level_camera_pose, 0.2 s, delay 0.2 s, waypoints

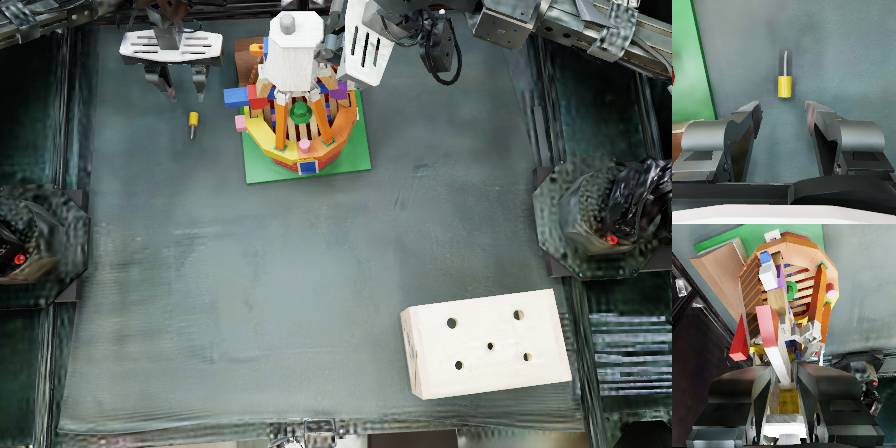R -13 626 374, -49 86 10, -19 1 -98, 13. L -247 838 417, 0 97 -25, -100 0 1, 36. Camera 901, 0 97 23, 100 0 0
R497656343451586510481501402013 L438710354500597475400500501036

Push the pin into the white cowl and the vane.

R497657342451587511481502402012 L438710353499597474400499501038
